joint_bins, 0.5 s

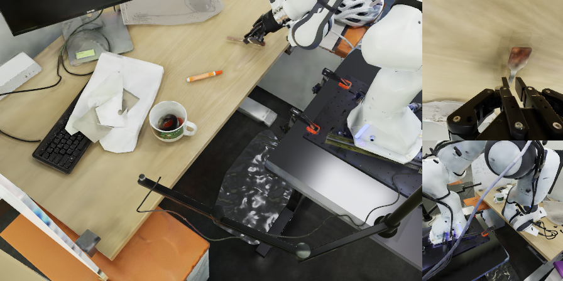R joints -60 58 23 -128 -49 203 -25, 540 -151 29, 57 25 -78, -39 92 1, 19. Camera -9 835 1183, 30 -41 -86, -81 -59 0

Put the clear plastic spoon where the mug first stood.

129 134 127 131 133 132 119 1
